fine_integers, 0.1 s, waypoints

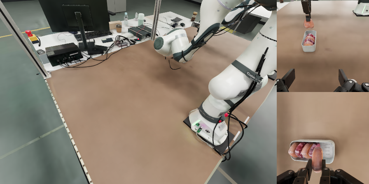R 493 -44 141, -1 24 -97, 4 -97 -24, 24. L 417 296 168, 1 -84 -54, -100 -1 0, 87. Camera -2 1097 673, 48 -46 -75, -63 -78 8
49294,-4364,14120,-28980,-582,109,2401,41734,29632,16830,16276,-16143,8860,8737

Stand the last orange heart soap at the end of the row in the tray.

49368,-4485,14088,-28871,-499,79,90,41615,29748,16888,16375,-16116,8769,8760
